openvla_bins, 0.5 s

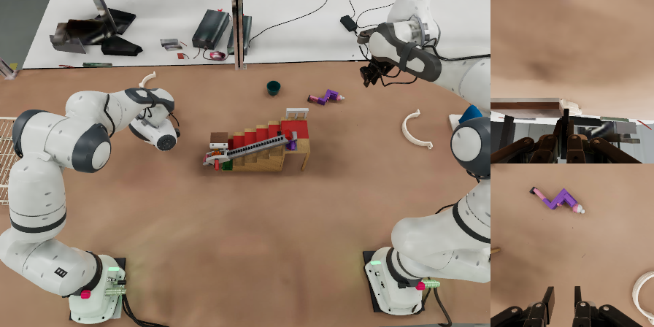R 461 -300 1170, 0 45 89, 93 -33 16, 27. L -398 -245 1397, -36 -49 80, -90 40 -16, 9. Camera 1206, -1 -44 -90

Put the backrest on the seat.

128 128 128 128 128 128 76 150 116 63 73 131 129 0
